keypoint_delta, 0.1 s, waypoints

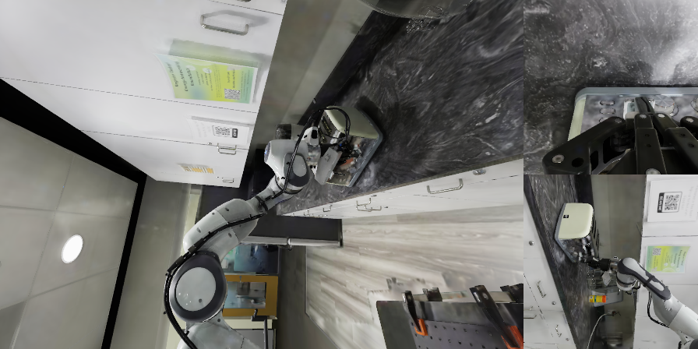R -498 436 496, -5 99 16, -97 -1 -22, 0. Camera 534, -80 14 58, 17 99 0

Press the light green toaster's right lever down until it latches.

R498500499500499501508500503
